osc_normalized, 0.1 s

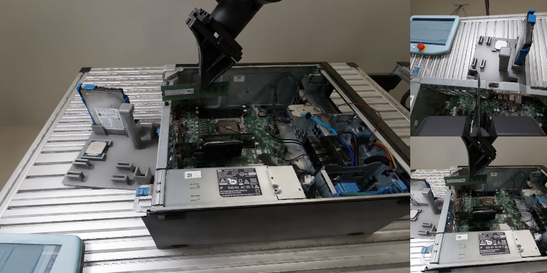R 415 110 225, 48 -49 -73, -82 -55 -17, 2. Camera 747 245 451, -64 -26 -73, -39 92 2

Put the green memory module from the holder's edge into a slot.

[-0.043, 0.061, -0.035, -0.011, 0.024, 0.000, 1.00]
